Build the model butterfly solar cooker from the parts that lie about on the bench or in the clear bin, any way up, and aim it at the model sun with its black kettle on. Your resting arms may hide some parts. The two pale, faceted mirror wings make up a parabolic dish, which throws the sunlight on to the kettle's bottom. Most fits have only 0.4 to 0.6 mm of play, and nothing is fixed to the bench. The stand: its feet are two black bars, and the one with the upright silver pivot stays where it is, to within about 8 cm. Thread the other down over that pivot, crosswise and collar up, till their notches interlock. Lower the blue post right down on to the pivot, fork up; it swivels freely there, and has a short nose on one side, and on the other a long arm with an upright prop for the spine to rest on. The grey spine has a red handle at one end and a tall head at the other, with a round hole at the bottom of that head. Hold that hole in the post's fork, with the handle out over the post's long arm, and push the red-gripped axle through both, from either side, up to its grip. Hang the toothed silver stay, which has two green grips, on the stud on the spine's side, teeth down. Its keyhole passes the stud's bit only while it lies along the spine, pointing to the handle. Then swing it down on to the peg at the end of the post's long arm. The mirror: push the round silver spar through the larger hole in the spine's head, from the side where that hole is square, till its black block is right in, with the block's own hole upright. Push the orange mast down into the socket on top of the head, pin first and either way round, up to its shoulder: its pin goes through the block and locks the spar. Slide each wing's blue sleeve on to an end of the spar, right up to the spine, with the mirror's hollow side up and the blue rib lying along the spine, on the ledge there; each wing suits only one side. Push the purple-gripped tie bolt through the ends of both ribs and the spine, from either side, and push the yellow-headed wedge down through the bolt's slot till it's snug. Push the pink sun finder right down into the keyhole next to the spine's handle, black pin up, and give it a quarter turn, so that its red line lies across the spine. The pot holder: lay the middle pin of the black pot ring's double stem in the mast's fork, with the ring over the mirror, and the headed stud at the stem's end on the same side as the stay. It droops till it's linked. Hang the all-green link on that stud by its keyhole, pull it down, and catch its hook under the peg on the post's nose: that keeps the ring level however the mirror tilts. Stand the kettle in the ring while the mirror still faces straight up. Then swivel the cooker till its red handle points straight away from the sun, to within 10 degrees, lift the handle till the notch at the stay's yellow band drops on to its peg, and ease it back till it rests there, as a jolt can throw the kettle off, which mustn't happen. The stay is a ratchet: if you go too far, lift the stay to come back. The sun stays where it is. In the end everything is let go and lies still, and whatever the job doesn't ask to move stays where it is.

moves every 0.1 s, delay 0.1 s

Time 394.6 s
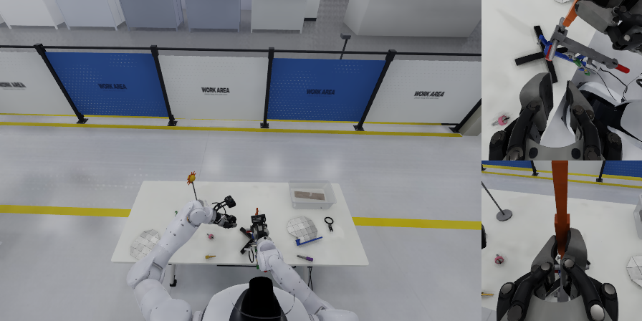C545 R523765404480525595598502520014e589774292 L497768396574566513543467416017e409739323

R500508500
R500508499
R500508499
R500508499
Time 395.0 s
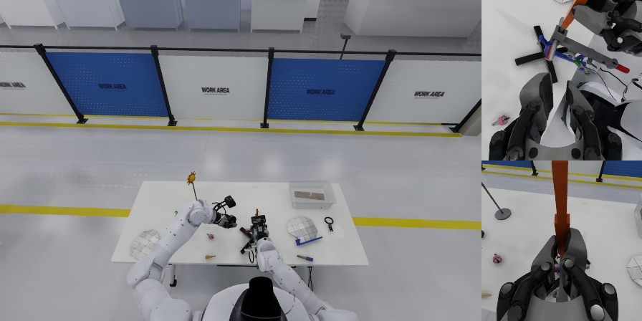C545 R523767405480524595598502520014e589774291 L497768396574566513543467416017e409739323

R500509500
R500509500
R500508500
R500508499
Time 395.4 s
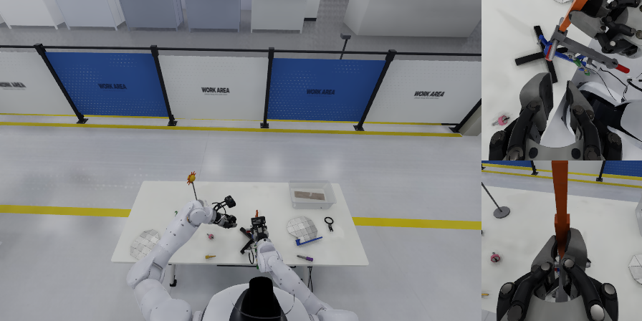C545 R523770405480525595598502520014e589774290 L497768396574566513543467416017e409739323

R499508499
R499508499
R499508500
R499509500
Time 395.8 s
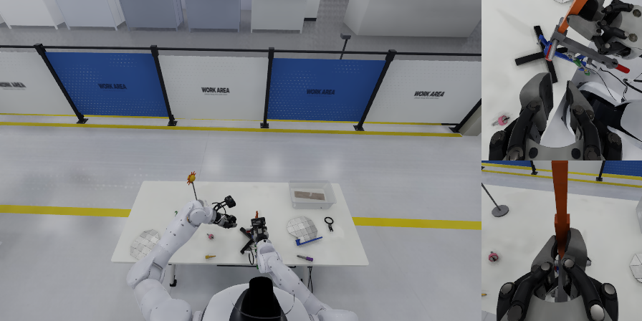C545 R523773405481524595598501520014e589774289 L497768396574566513543467416017e409739323

R499508499
R499507499
R499508499
R499508499
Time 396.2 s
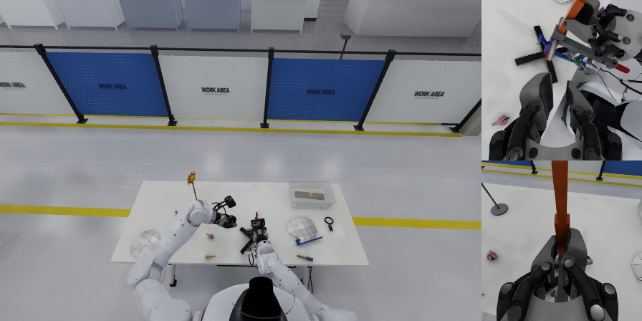C545 R523775405481524595598501520014e588774288 L497768396574566513543467416017e409739323

R499507499
R499506500
R499504500
R499502499
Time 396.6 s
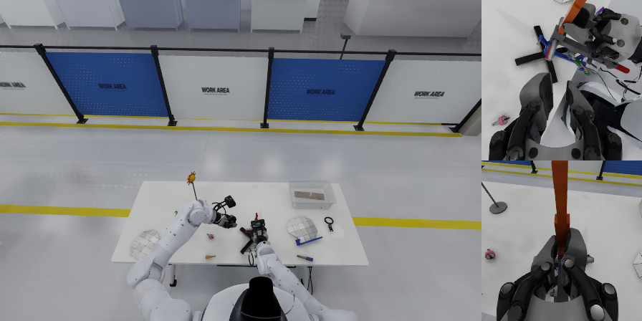C545 R523777405480524595598501520014e588775288 L497768396574566513543467416017e409739323

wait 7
R500501500500500500514
R500501500500500500512
R500501500500500500509
hold
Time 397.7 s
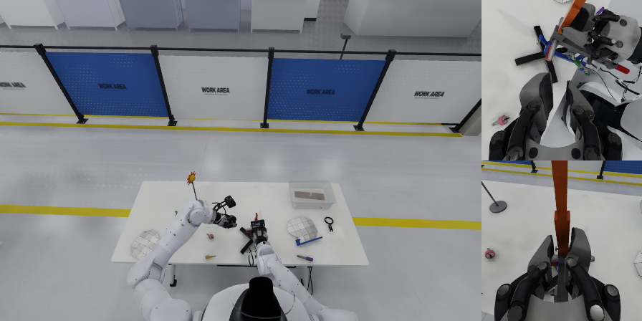C545 R523778404480525595598502520024e588775287 L497768396574566513543467416017e409739323

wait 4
R502497491
R504495481
R504495478
R504495481
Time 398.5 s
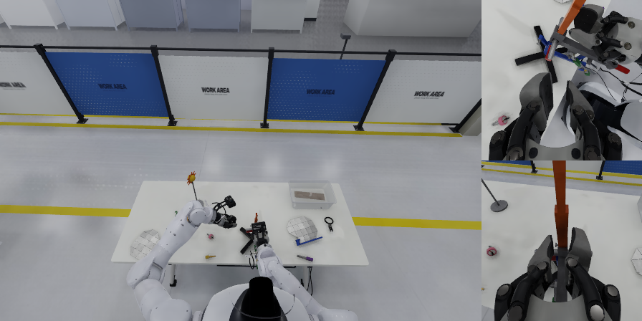C545 R524777400481525595598501520024e591775284 L497768396574566513543467416017e409739323

R528505488491504508500
R553515493483508516500
R569517503481512518500
R569517507480512517500
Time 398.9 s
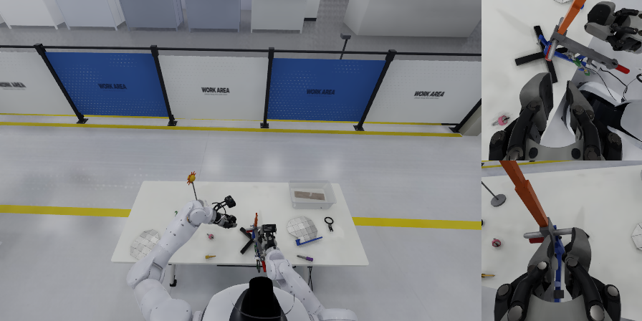C545 R537781395481538591597519512024e595774278 L497768396574566513543467416017e409739323

R569517509480513517500
R570517511481514516500e502499500
R570520511481514515500
R569520511480515516500
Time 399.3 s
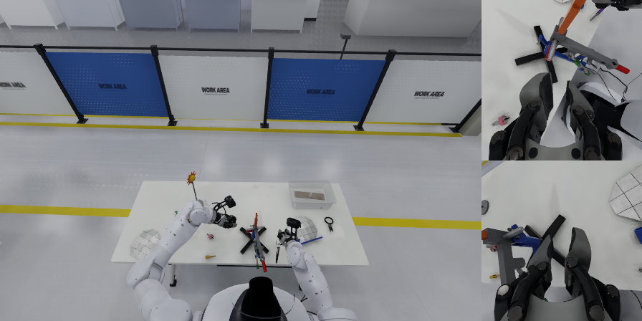C545 R562790397483559579589543487024e599773277 L497768396574566513543467416017e409739323

R570520512480516515500
R570521512480517514500
R568524511480517514500
R566525510480518514500e508488534
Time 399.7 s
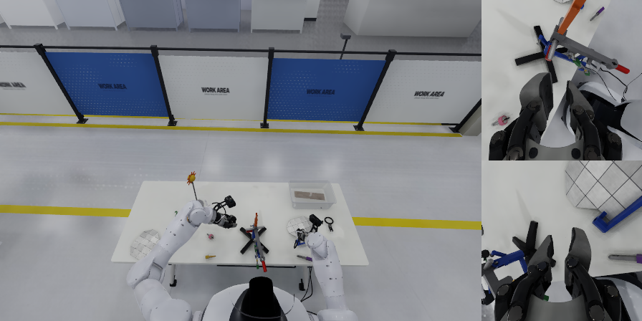C545 R588800400482576562572553455024e602771285 L497768396574566513543467416017e409739323

R564527507479519514500e509485537
R560527506479519514500
R555527503480518512500
R549527501481517511500
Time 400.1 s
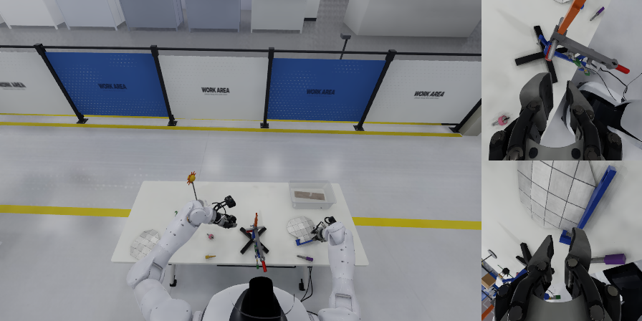C545 R611811402479588542546547425024e606764299 L497768396574566513543467416017e409739323

R534521500486513508500
R522515499490509506500
R510508499495504503500
R505502499
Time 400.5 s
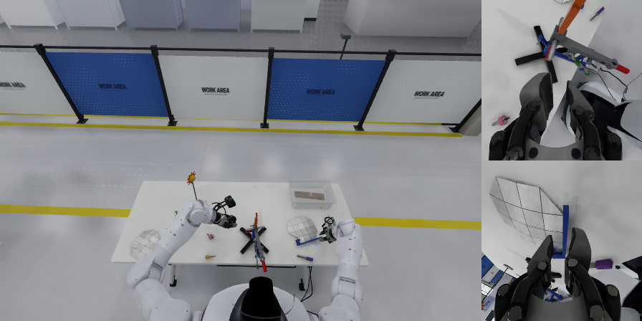C545 R624819402475592530528537411024e609756311 L497768396574566513543467416017e409739323

hold
hold
R499509503
R497519506
R494522506
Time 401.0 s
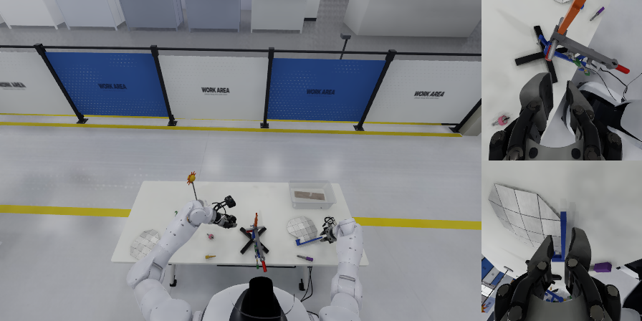C545 R624821402476592530528536411024e609755313 L497768396574566513543467416017e409739323

R496518506
R497513505
R496510503
R497506502
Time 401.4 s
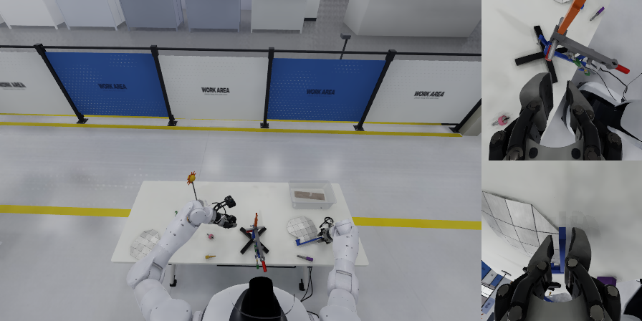C545 R623828404475592529528536411024e606753317 L497768396574566513543467416017e409739323

R498503502
R499501502501501500476
R499500501501501500476
R499500500500500501487
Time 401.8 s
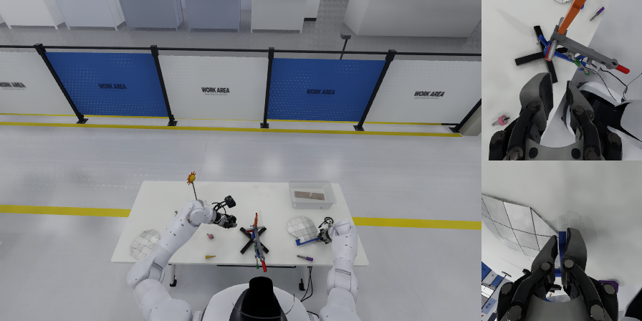C545 R623830405476592530528536411011e605753318 L497768396574566513543467416017e409739323

R499500500500500501493
R500500500500500500493
R500500500500500500493
R500490500
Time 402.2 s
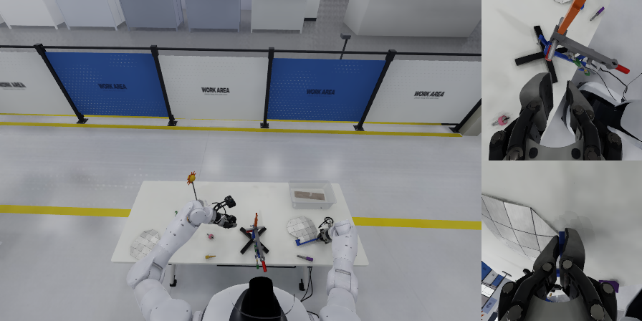C545 R622830405475592530527536411009e605753317 L497768396574566513543467416017e409739323

R500479500
R502476502
R502479502
R501486501
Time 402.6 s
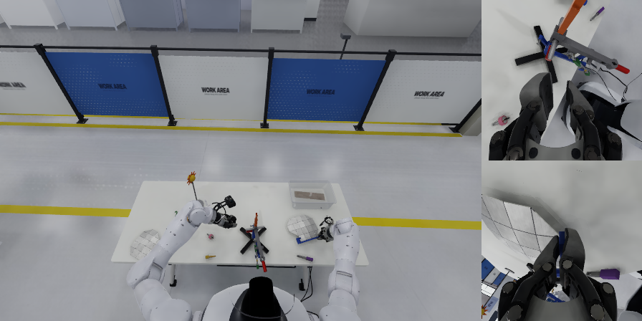C545 R622823405475592530527536411009e607754316 L497768396574566513543467416017e409739323

R501490501
R500495501
R501498501
hold
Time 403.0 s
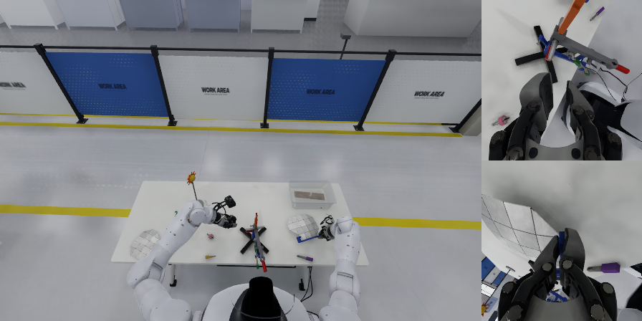C545 R622820405475592530527536411009e608754314 L497768396574566513543467416017e409739323

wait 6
R499486502510493496493 L498499501495493492500
R498471503521486492493 L495497503490485483500
R496463500525483490493 L490499503488482481500
R494461497524483489493 L489499501487483480500
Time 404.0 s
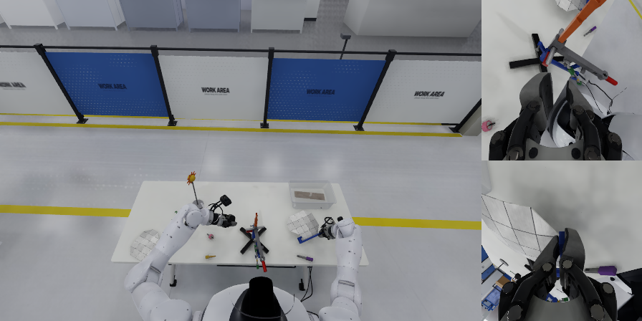C545 R622813406477587543542549423009e609759306 L497766397582555518548453426017e407741319

R488459493522482488493 L490498501486485479500
R485457490521482487493 L489499502486486480500
R480455486520482486493 L488499503485487479500
R476453483520482485493e512503460 L488499503485488478500
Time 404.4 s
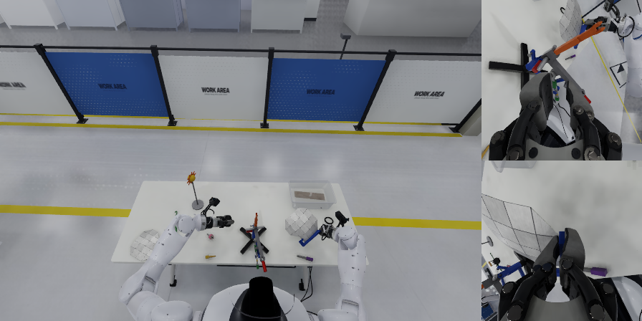C545 R616796404478575563568558455009e610765290 L493764398590533528543426448017e404746310

R471452480520481485493e512500460 L488500504485489478500
R469454476519481484493 L489499503484490477500
R465454475519481484493 L490498503484492476500
R463453474519481483493 L490499503485494476500e514520487
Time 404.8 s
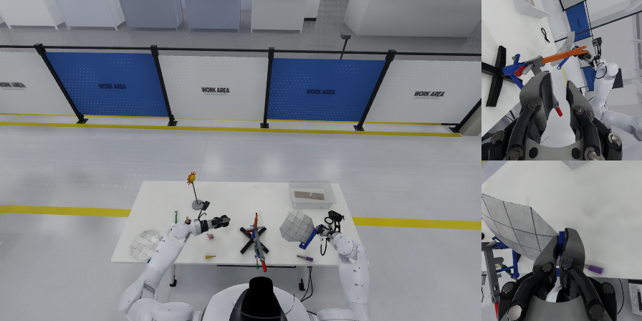C545 R604777396474561575588547492009e614766275 L489762400593510537521406473017e405752304

R461454474519482483493 L491499503485495475500e517521489
R459455473520482484493 L491498503485496474500
R458458474521482486493 L492499503486498476500
R458461475521482486493 L493499503488499478500
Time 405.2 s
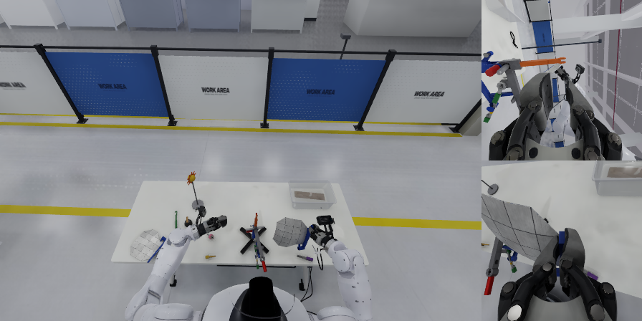C545 R588759386466546582594522527009e615764264 L485760402589486542487401494017e410758300

R458464477522483487493 L496499502491500483500
R458466478523483489493 L497501501494500489500
R460470480523483492493 L499500501497500495500
R461473483524484493493
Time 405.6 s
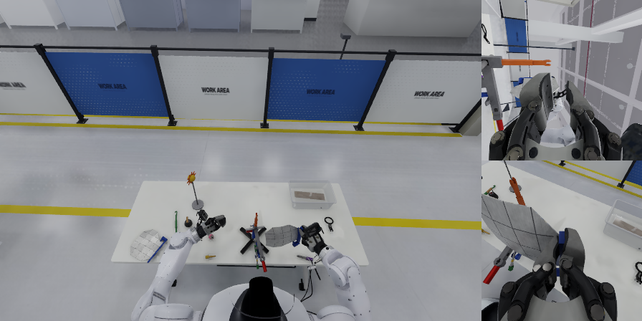C545 R571744378451526583585492552009e614763256 L483759402585473545467406506017e414762299

R463478486525485495493
R463480487525484497493
R467485491525485499493
R469486494526486500493
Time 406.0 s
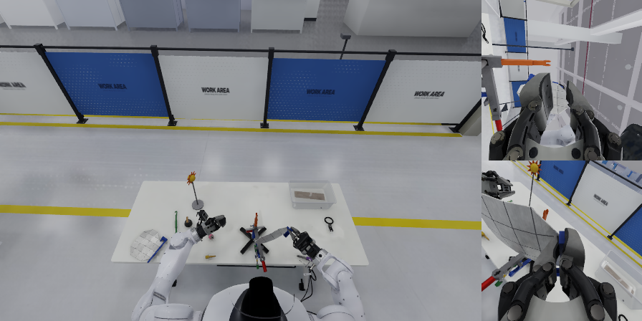C545 R556734373434501575569462561009e610764253 L483759402585473545467406506017e414762299

R470489496526486502493
R471490498526486503493e501506525
R473493501525488504493e502505532
R474494503526489505493
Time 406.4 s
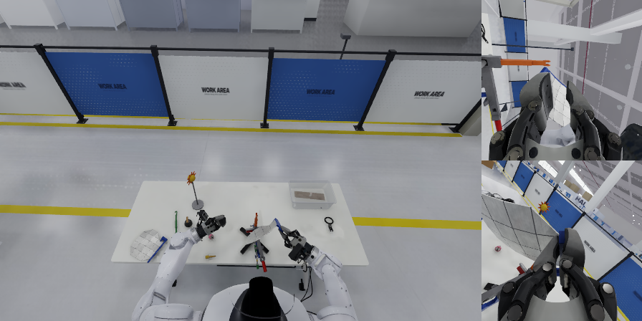C545 R544729371421473556558439554009e608768261 L483759402585473545466406506017e415762299

R472496508524490505493
R471498512523491505493
R469501518516493505493
R468504523510496503493
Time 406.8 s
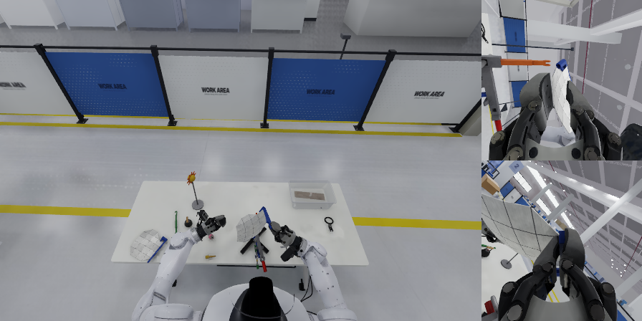C545 R532728374417454532556426538009e604771278 L483759402585473545466406506017e415762299

R473505524505498502493
R478506524
R485506518
R491503511
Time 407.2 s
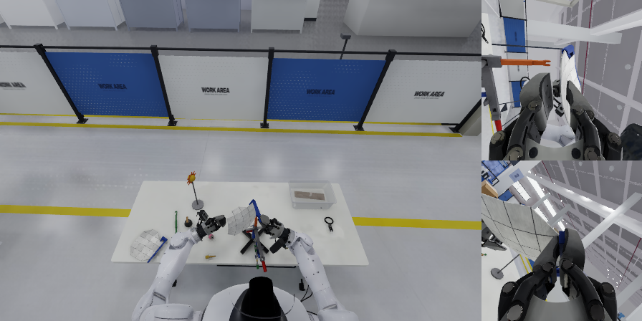C545 R522730384417450526556425535009e597771291 L483759402585473545466406506017e415762299

R496501505
R499499502
hold
hold
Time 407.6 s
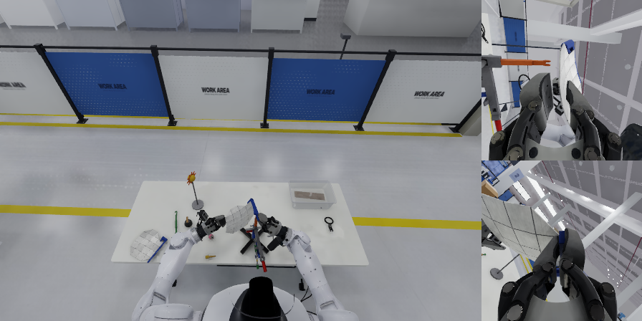C545 R521731386417450526556425535009e596771293 L483759402585473545466406506017e415762299

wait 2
L506498503501499499500
L511496505
L511497505
L510497504
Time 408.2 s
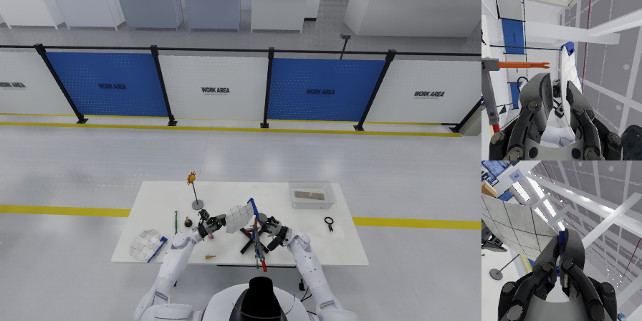C545 R521731386417450526556425535009e595771293 L485758403584471546465406505017e416763299

L509497504
L509498504501500500500
L507498503
L506499503
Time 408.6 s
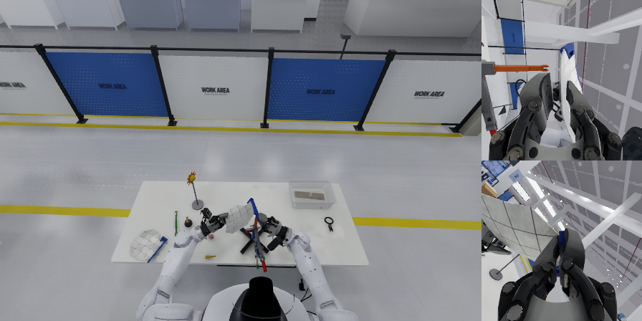C545 R521731386417450526556425535009e595771293 L488757405584471546465407505017e418763301

L506498504
L505499503
L504499502
L503500502
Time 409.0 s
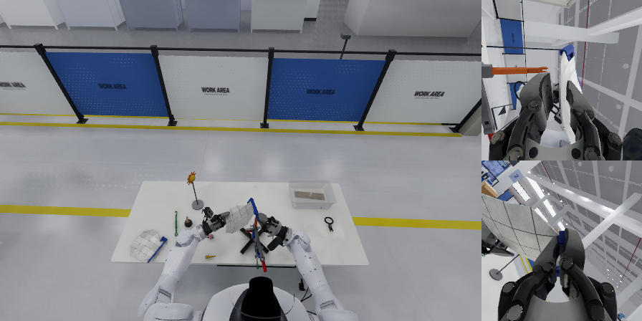C545 R521731386418450526556425535009e595771293 L490757406584470546465407504017e419763302

L502500501500499500483
L501501501500499500483
L502501499500500501492
hold
